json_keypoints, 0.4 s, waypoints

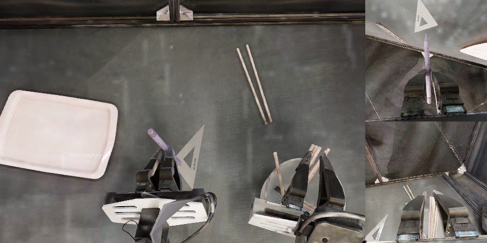R 93 -197 182, 96 -24 -17, -24 -97 3, 10. L 120 13 108, 86 -13 -50, -2 95 -30, 8. Camera -7 -13 703, 29 0 -96, -1 -100 0
{"right": {"points": [-21.6, -168.7, 203.4, 96.6, -182.9, 182.1, 89.4, -212.0, 182.9]}, "left": {"points": [17.3, 29.7, 167.3, 119.8, 27.0, 103.4, 120.5, 0.0, 111.9]}}

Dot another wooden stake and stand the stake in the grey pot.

{"right": {"points": [38.8, -180.2, 250.1, 146.8, -173.9, 196.1, 144.8, -203.4, 196.7]}, "left": {"points": [17.3, 29.7, 167.3, 119.9, 23.1, 104.5, 120.4, 4.0, 110.5]}}
